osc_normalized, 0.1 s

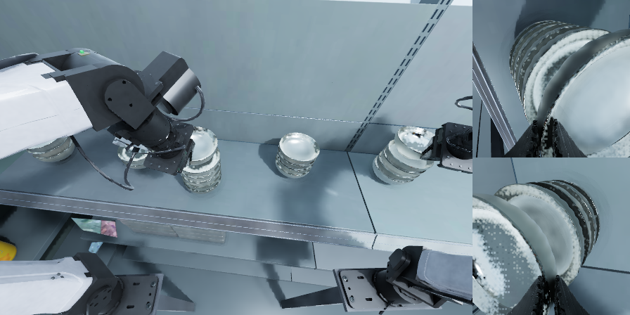R 264 -464 165, 45 -18 -88, -83 30 -48, 10. L 240 147 186, 33 -13 -94, 88 -31 35, 11. Camera -35 44 527, 64 -3 -77, -3 -100 2

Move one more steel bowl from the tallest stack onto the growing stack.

[0.003, 0.084, 0.032, 0.003, 0.006, 0.046, 1.00, 0.013, 0.055, 0.037, 0.002, 0.005, 0.024, 1.00]
